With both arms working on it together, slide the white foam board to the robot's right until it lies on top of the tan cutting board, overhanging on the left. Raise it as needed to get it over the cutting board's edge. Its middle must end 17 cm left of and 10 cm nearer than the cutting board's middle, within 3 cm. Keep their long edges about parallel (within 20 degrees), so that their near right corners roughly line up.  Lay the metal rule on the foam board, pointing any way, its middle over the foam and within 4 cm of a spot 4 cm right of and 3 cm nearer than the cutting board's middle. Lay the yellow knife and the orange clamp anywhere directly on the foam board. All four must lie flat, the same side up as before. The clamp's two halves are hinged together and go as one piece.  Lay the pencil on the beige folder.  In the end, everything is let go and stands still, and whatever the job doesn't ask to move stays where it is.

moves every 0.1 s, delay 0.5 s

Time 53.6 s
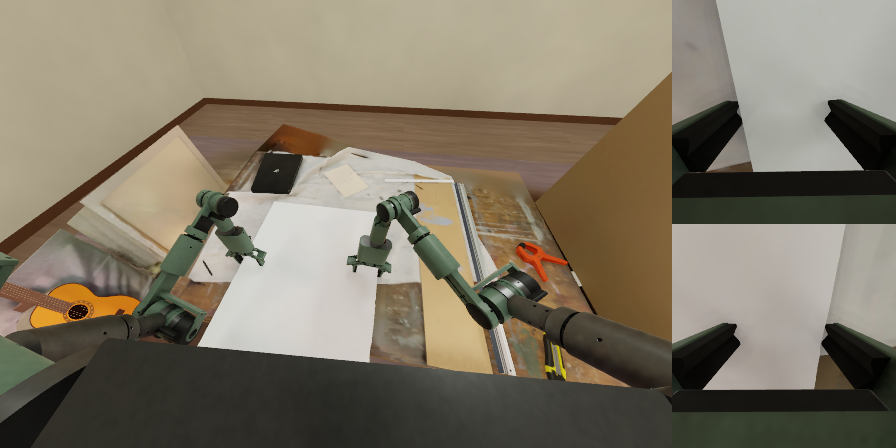C549 R523695354492600501598508481079e577625295 L413694366509600497598491481079e386636298 E505550

R496498500 L503500500
R497499500 L503500500
R497499500 L504499500
R496499500 L503499500
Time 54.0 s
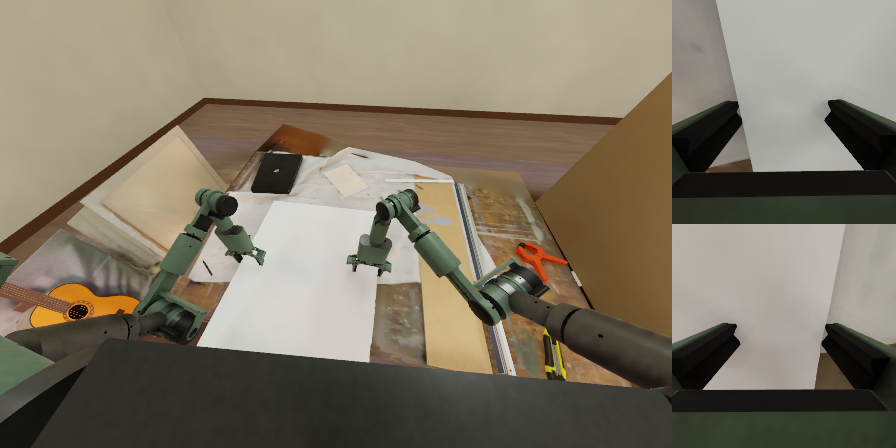C549 R523693354492600501598508481079e579625296 L413693366508600497598491481079e387636299 E505550

R496499500 L503500500
R497499500 L503500500
R497499500 L503500500
R496499500 L503500500
R504499501 L511499501
R512499502 L519500501
R524499504 L530500502
R532499505 L538499503
R535500506 L542499503500500499500
R535500505500500501500e532505501 L542499503
R535499505e532504501 L542499503501500499500
R536499506500499501500 L542499503
R535500505 L542499503500499499500e516493511
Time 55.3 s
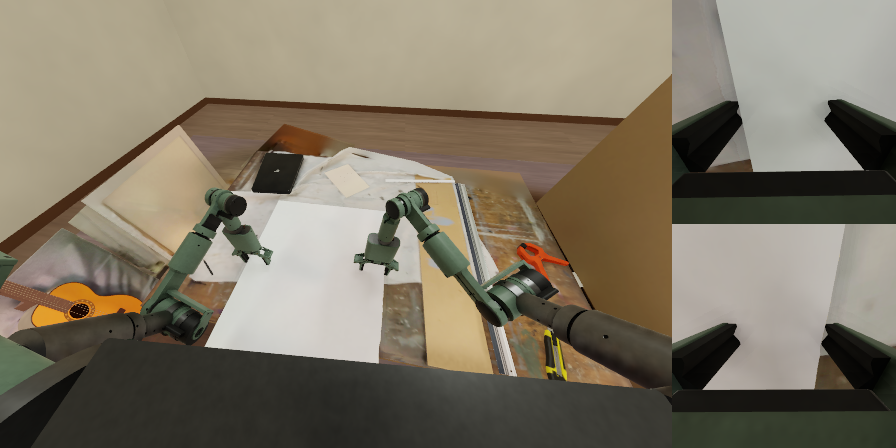C549 R531693355492600501598508481079e585626296 L421693366508600497598491482079e392636300 E505550

R535500505 L542499503e514492513
R536499505 L541499503
R536499506500499501500 L541498503
R535499506 L542498503
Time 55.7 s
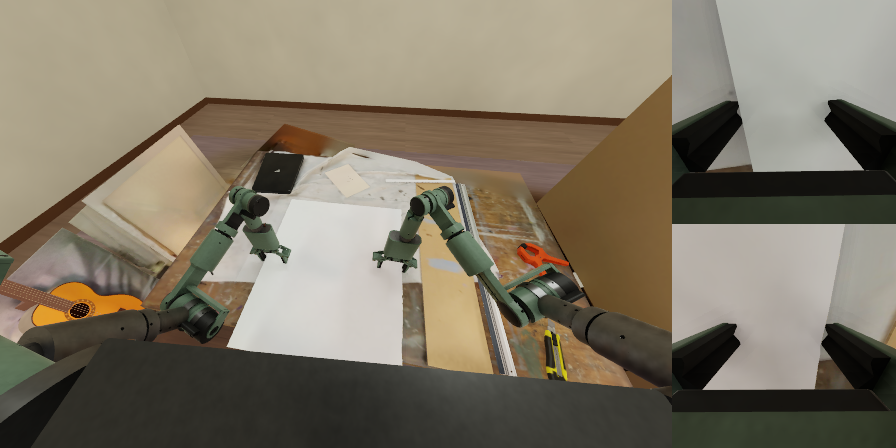C549 R545693357492600501598508482079e596628296 L436693367508600498598492483079e402635303 E505550

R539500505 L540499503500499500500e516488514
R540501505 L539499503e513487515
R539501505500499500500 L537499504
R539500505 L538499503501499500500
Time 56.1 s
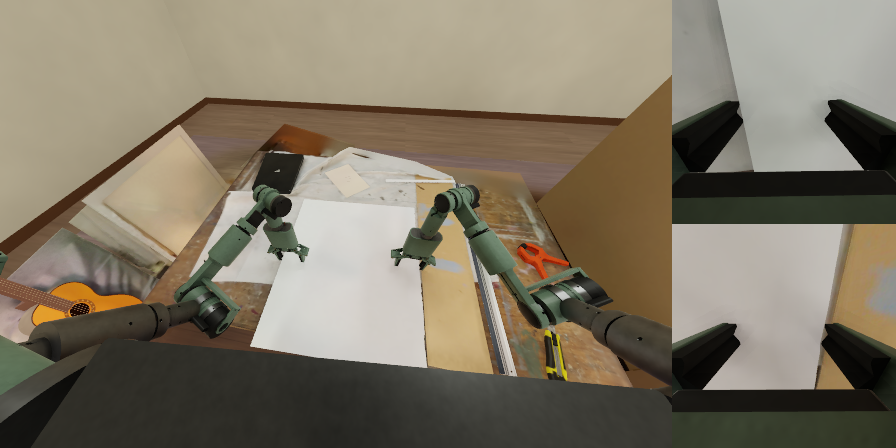C549 R562693359491600501598509483079e609629295 L455693369509600498598490484079e410631307 E505550

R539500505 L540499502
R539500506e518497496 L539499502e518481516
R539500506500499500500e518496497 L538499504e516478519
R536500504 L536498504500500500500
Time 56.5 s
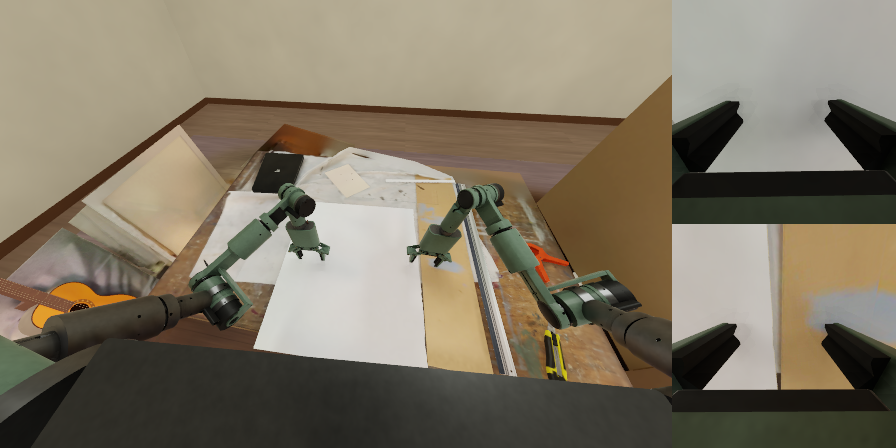C549 R578692362490599502598511484079e619628294 L473693370510599498598490484079e420626312 E505550

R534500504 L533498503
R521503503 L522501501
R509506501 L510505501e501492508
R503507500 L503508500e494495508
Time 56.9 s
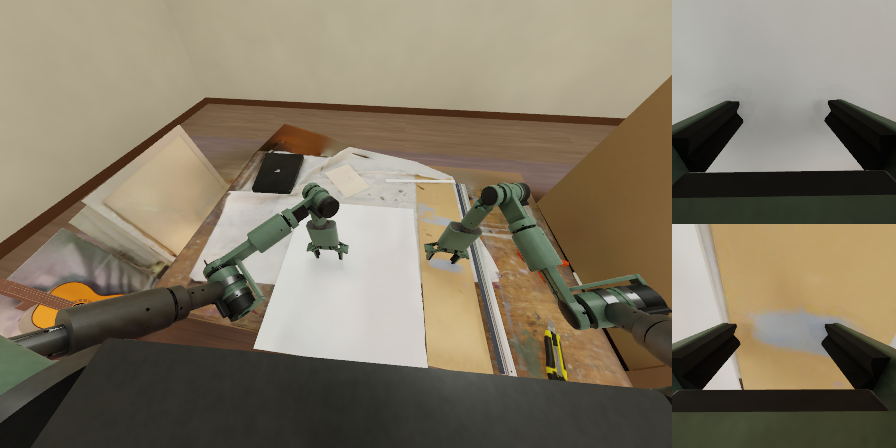C549 R594692365489599501598511486079e628627293 L490693370510599498598490485079e429620316 E505550

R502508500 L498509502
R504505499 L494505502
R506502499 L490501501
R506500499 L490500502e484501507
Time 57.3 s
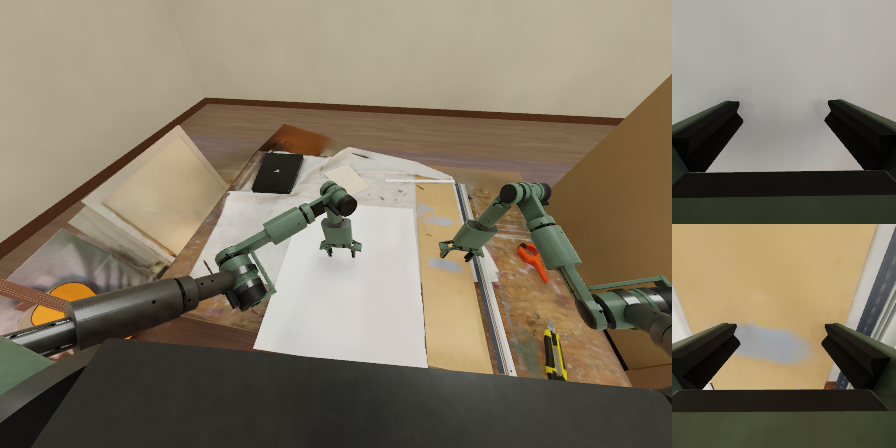C549 R606693366489599502598511485079e634625293 L502693371510599498598490485079e437614320 E505550

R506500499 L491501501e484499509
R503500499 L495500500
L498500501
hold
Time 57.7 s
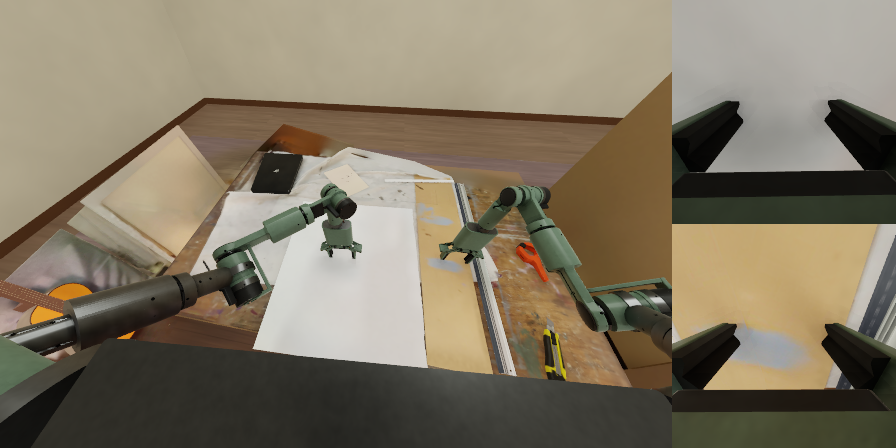C549 R607695366489599502598511486079e635625292 L501695372510599499598490485079e435613322 E505550

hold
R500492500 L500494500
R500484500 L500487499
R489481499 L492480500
